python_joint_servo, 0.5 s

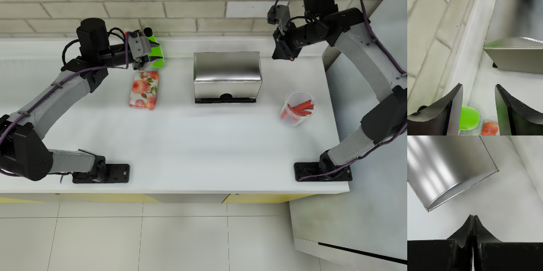R joints 20 96 91 -52 -26 -32, 356 -212 211, 31 58 -75, 87 -50 -2, 0. L joints -19 77 57 0 45 43, 344 171 251, 39 -89 -25, -85 -25 -45, 37. Camera -158 25 878, 33 0 -94, -1 -100 -1
right.servo_j([0.347, 1.667, 1.586, -0.909, -0.451, -0.563])
right.gripper.move(0.000)
left.servo_j([-0.337, 1.348, 0.988, 0.000, 0.785, 0.746])
left.gripper.move(0.037)

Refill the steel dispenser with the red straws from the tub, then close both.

right.servo_j([0.358, 1.637, 1.479, -0.789, -0.463, -0.539])
left.servo_j([-0.352, 1.580, 0.925, 0.277, 1.039, 1.292])
left.gripper.move(0.036)
